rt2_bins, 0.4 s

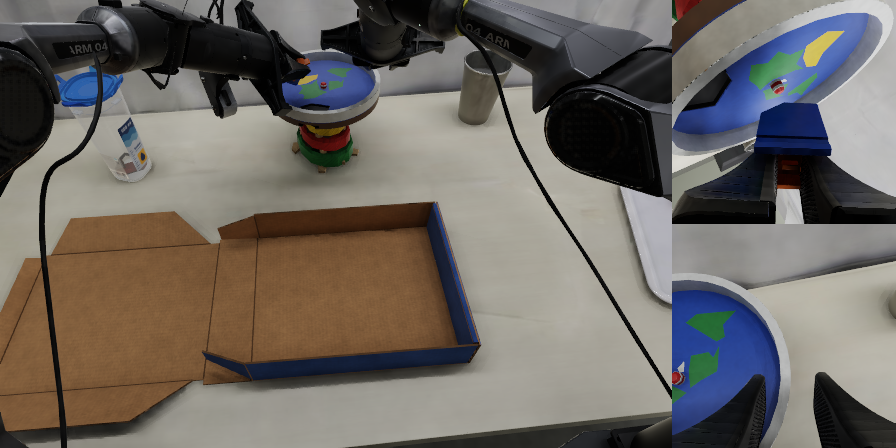R 534 -75 207, 63 -12 -77, -19 -98 0, 27. L 532 51 206, 54 -66 -52, 82 27 51, 11. Camera -49 37 548, 63 -4 -78, -9 -100 -2

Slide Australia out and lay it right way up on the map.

0 128 128 128 128 128 128 184 137 128 126 79 158 121 255
